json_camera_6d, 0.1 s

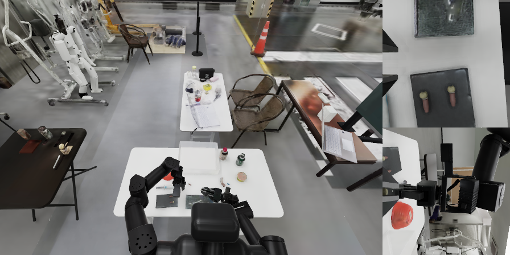R 82 432 1137, -95 -26 17, 31 -70 64, 10. L -84 450 1228, 1 73 69, -100 -3 6, 31. Camera 1263, 2 -68 -74
{"right": {"position": [0.082, 0.432, 1.137], "rotation": [0.048, -0.664, -0.746, 0.310, -0.700, 0.643], "gripper": 0.010}, "left": {"position": [-0.084, 0.450, 1.228], "rotation": [-0.064, 0.685, -0.726, -0.998, -0.033, 0.056], "gripper": 0.031}}

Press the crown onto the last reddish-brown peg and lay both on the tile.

{"right": {"position": [0.082, 0.432, 1.137], "rotation": [0.047, -0.664, -0.747, 0.310, -0.701, 0.643], "gripper": 0.000}, "left": {"position": [-0.067, 0.448, 1.228], "rotation": [-0.420, 0.654, -0.629, -0.907, -0.315, 0.279], "gripper": 0.032}}
